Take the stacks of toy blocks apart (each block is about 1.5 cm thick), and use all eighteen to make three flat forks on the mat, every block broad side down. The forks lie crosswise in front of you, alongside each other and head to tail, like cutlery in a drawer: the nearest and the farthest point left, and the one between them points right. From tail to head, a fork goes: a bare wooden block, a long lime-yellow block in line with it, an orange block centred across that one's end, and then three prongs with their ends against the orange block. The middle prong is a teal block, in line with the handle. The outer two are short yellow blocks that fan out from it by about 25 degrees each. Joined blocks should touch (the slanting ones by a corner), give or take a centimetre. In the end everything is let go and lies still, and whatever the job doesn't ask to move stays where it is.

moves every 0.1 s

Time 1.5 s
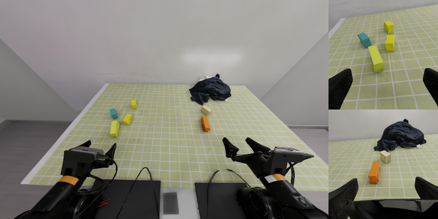C546 R581591297495525597600506504100 L439594292503537593599511493100

L501494501496501500460
L502488502491501500460
L502480506486501500469
L503474509483502501488
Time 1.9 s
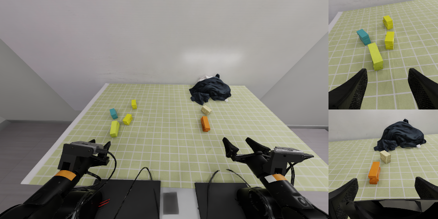C546 R581591297495525597600506504100 L440591292503548588599511491056

L504474516480502501500
L505475522477502501500
L505479529476503501500
L506483533476503501500
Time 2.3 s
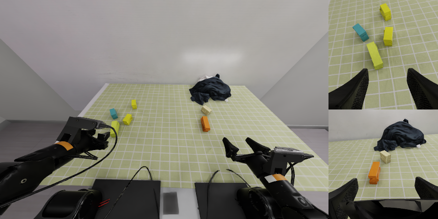C546 R581591297495525597600506504100 L441583300503569572598511486054

L507490538477503501500
L506495540477502501500
L504498529484501501500
L504503528485501501500
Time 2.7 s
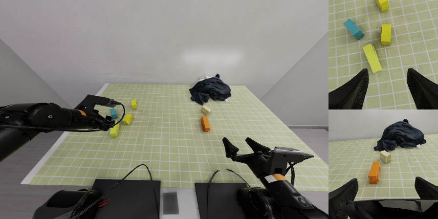C546 R581591297495525597600506504100 L442581312503584553598508481054

L505508532483502501500
L505506530485502501500
L505512530485502501500
L504517531484502501500
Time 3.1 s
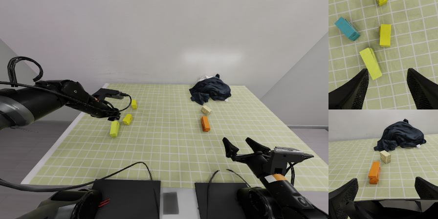C546 R581591297495525597600506504100 L443585322503593537598505479054

L504516528486502502500
L504520527485502502500
L504523527484502502500
L503519521488502501500
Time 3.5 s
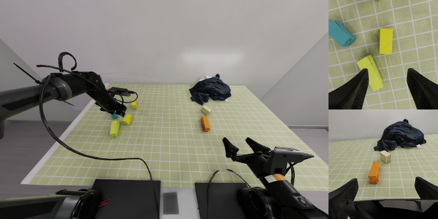C546 R581591297495525597600506504100 L444592331502598521597503477054

L503519517489502501500
L503518515490502501500
L504517515491502501500
L503516512492502501500
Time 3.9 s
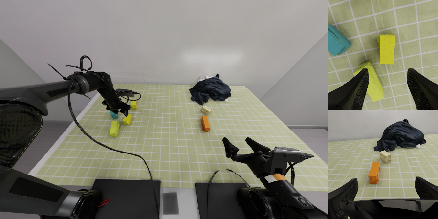C546 R581591297495525597600506504100 L444599337501599511597501476054

L503513509494501501500
L502510506495501500500
L503508505495501500500
L502505504496501500500
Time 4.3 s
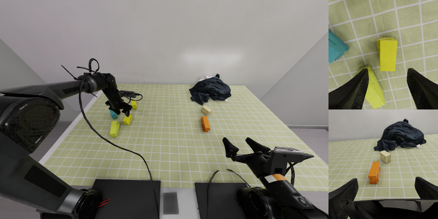C546 R581591297495525597600506504100 L445603339501600505597501475054

L502505504497501500500
L502506504497501500500
L502506504497501500500
L502505504497501500500
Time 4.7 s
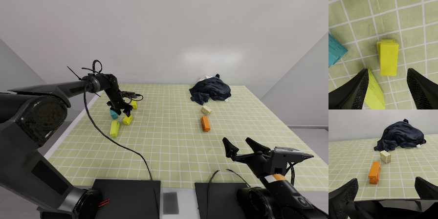C546 R581591297495525597600506504100 L445605341501600502597500475054

L502503502
L502501501
L502499500
L502499500
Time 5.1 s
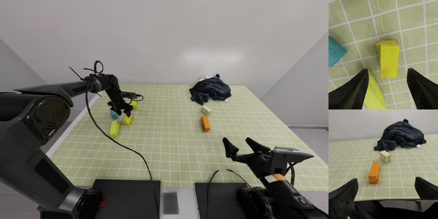C546 R581591297495525597600506504100 L445606341501600501597500475054

L502499500
L502499500
hold
hold
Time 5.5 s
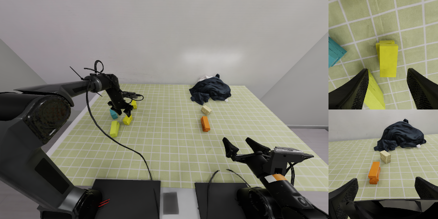C546 R581591297495525597600506504100 L445606341501600501597500474054

hold
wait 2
L502502502500501500494
L504505503500501500494
L503510503
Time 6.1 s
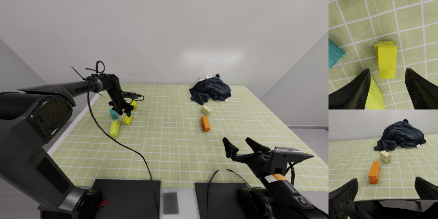C546 R581591297495525597600506504100 L446606341501600500596499473048

L502513502
L500514502
L500513501
L500510501
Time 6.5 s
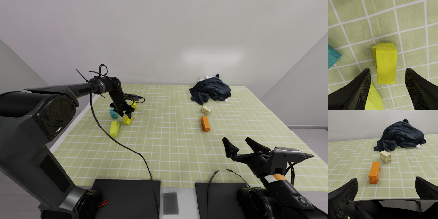C546 R581591297495525597600506504100 L446610341500600499596499473048

L500509501
L500509501
L500511500
L500511500
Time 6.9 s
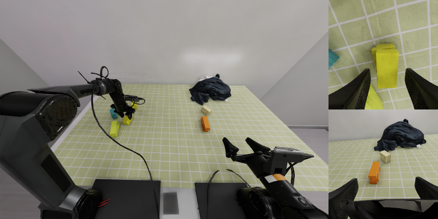C546 R581591297495525597600506504100 L446612341500600499596499473048

L500509500
L500506501
L501503501
L501503500
